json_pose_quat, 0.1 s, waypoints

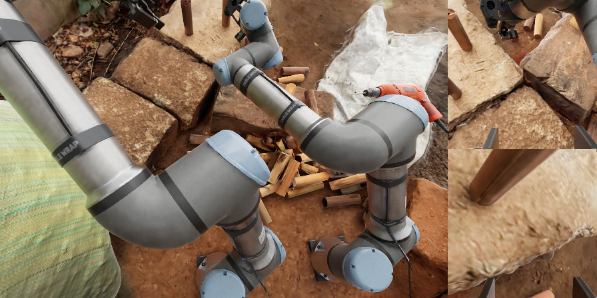R 908 -14 197, 62 -20 -76, 45 -70 55, 70. L 699 309 457, 17 -52 -84, -95 -30 0, 67. Camera 190 234 924, 29 -11 -95, -12 -99 7
{"right": {"position": [0.908, -0.014, 0.197], "rotation": [0.213, 0.882, 0.321, 0.271], "gripper": 0.070}, "left": {"position": [0.699, 0.309, 0.457], "rotation": [0.169, 0.774, -0.565, 0.232], "gripper": 0.067}}

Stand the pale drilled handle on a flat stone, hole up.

{"right": {"position": [0.899, -0.065, 0.165], "rotation": [0.228, 0.800, 0.529, 0.165], "gripper": 0.060}, "left": {"rotation": [0.169, 0.773, -0.565, 0.232]}}
